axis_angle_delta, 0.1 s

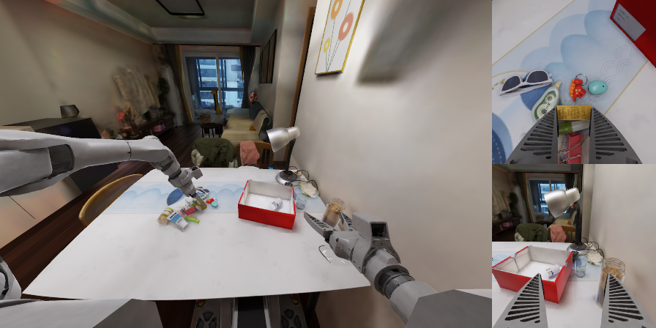R 216 -265 205, 93 -2 -36, -1 -100 1, 119. L 456 268 39, 22 -25 -94, -74 -68 1, 62. Base. Camera -117 26 614, 86 -2 -50, -2 -100 1

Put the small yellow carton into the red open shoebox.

right position: 0.0 0.0 0.0
left position: 0.0 0.0 0.1; rotation: 0.13 -0.65 0.75 0.1; gripper: 5.7
base: 0.0 0.0 0.0
